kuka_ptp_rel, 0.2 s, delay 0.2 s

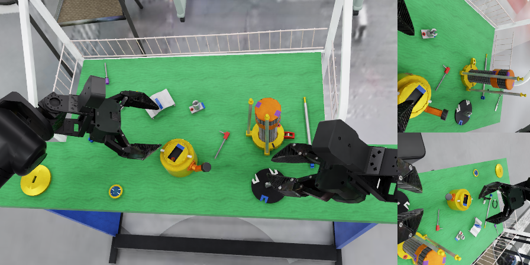R joints -51 -92 76 -123 -54 10 37, 377 -204 194, 22 73 -64, 96 -28 1, 27. L joints -31 39 -46 -95 23 30 -48, 492 36 97, 17 -78 -60, -97 -23 3, 94. Camera 160 -200 874, 38 19 -91, 10 -98 -16

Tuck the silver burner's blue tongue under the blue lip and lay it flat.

R: GRIP(27.6)
L: PTP_REL {A1 -1.74, A2 -2.36, A3 -0.37, A4 1.67, A5 -0.41, A6 3.56, A7 1.74}
L: GRIP(94.0)
